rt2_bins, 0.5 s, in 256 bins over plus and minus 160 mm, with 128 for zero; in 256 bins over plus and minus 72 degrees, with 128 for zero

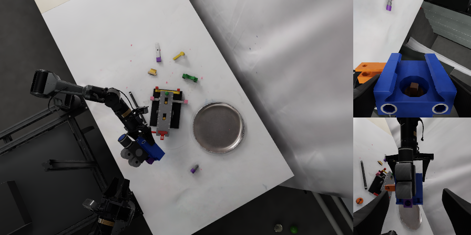R 97 -182 377, 69 70 -18, 54 -33 77, 75. L 246 -83 300, 12 -87 -48, 44 -39 81, 88. Camera 310 -223 1442, 8 14 -99, 88 -48 0

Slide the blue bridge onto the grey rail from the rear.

0 128 128 128 128 128 128 61 113 131 148 122 136 124 66
